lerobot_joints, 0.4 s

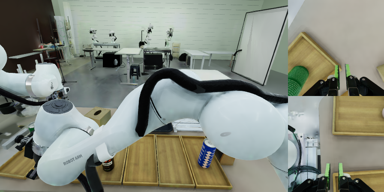R joints 46 42 31 -87 -25 148 0, 235 366 62, 4 44 -90, 100 -7 1, 17. L joints 8 3 -4 -129 -1 133 -41, 528 451 60, 0 0 -100, 71 -70 0, 16. Camera -85 -19 558, 90 1 -44, 2 -100 2
{"right_j1.pos": 45.9, "right_j2.pos": 42.0, "right_j3.pos": 31.3, "right_j4.pos": -86.8, "right_j5.pos": -25.0, "right_j6.pos": 148.1, "right_j7.pos": -0.4, "right_grip.pos": 20, "left_j1.pos": 8.0, "left_j2.pos": 3.1, "left_j3.pos": -3.6, "left_j4.pos": -128.9, "left_j5.pos": -1.2, "left_j6.pos": 132.8, "left_j7.pos": -40.6, "left_grip.pos": 20}

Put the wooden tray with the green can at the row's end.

{"right_j1.pos": 52.5, "right_j2.pos": 52.4, "right_j3.pos": 28.4, "right_j4.pos": -71.5, "right_j5.pos": -26.1, "right_j6.pos": 151.0, "right_j7.pos": 0.7, "right_grip.pos": 26, "left_j1.pos": 10.1, "left_j2.pos": 4.7, "left_j3.pos": 0.1, "left_j4.pos": -127.0, "left_j5.pos": -1.6, "left_j6.pos": 132.3, "left_j7.pos": -57.5, "left_grip.pos": 26}
